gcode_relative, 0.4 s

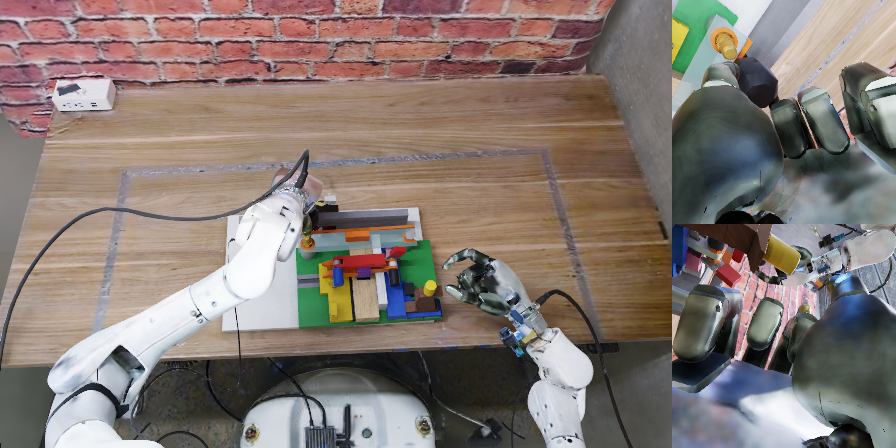R 391 -203 193, -1 87 49, -100 -1 0, 29, tips 41 -141 240, 43 -179 240, 32 -140 150, 53 -143 142, 67 -149 120. L 547 55 161, 2 0 -100, 100 -6 2, 41, tips -9 142 240, -9 195 238, 4 149 142, 22 154 132, 41 162 118. Camera 0 22 1123, 48 -2 -88, -5 -100 0

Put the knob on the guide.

T1 G91 G1 X0.0 Y0.0 Z0.0 A0.0 B0.0 C0.0 S30.7
T2 G91 G1 X-11.5 Y2.4 Z-2.5 A0.1 B-0.1 C0.5 S0.0
